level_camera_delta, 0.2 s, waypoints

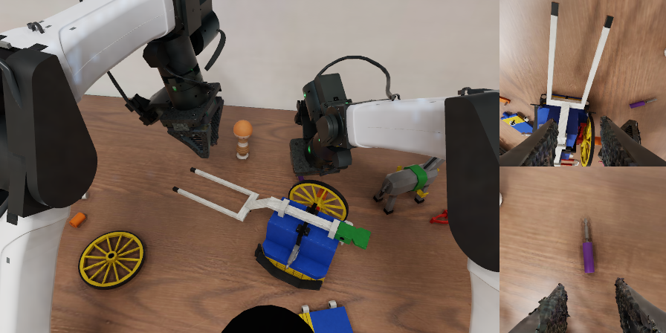R 136 494 494, -6 86 51, 99 -1 13, 36. L -64 382 427, 23 97 -6, 27 -1 96, 31. Camera 567, 2 71 70, 100 -3 0

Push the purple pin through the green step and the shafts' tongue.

R502505499499501500499 L500500500500500500501
